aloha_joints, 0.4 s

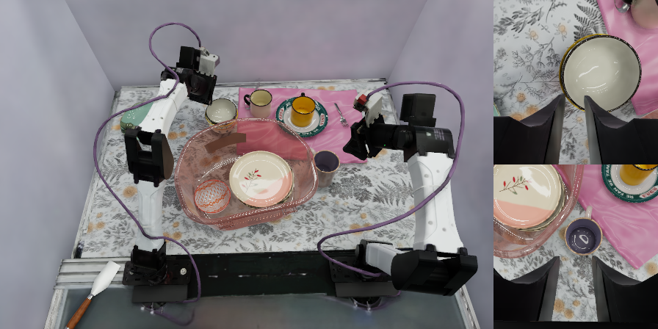R joints -8 66 75 -60 -41 -37, 270 -247 282, 57 58 -59, 71 -71 -1, 33. L joints -13 132 129 -49 8 9, 553 166 155, 57 -27 -78, -40 -91 2, 21. Camera -208 18 982, 51 1 -86, -1 -100 -2
[-0.218, 2.312, 2.255, -0.855, 0.146, 0.149, 0.23, -0.138, 1.153, 1.310, -1.048, -0.718, -0.641, 0.37]

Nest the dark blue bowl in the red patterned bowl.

[-0.213, 2.325, 2.244, -0.781, 0.091, 0.121, 0.23, -0.138, 1.153, 1.310, -1.048, -0.718, -0.641, 0.37]
